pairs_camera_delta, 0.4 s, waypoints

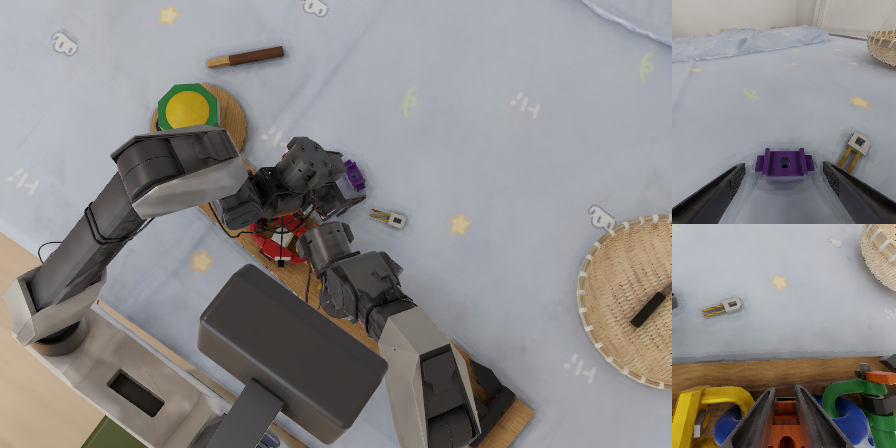R 71 118 1112, 33 14 93, 72 61 -34, 20. L 19 -76 1196, 62 -20 76, 48 86 -17, 75. Camera 1190, 0 -18 -98

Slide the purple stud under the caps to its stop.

R: rotation rx=+0.0 ry=+0.0 rz=-0.1 grip=-20 | L: position x=+8 y=-2 z=+11 rotation rx=+0.4 ry=+0.0 rz=+0.2 grip=+1
